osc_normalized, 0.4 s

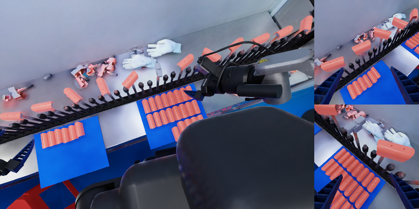R 330 -134 235, 44 49 -76, 73 -68 -2, 101. L 244 510 315, 71 -40 -57, -50 -87 -1, 102. Camera 124 66 843, 23 -6 -97, -23 -97 0

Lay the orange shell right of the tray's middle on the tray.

[0.396, 0.032, 0.372, -0.016, 0.032, -0.418, -0.99, 0.000, 0.000, 0.000, 0.000, 0.000, 0.000, -1.00]
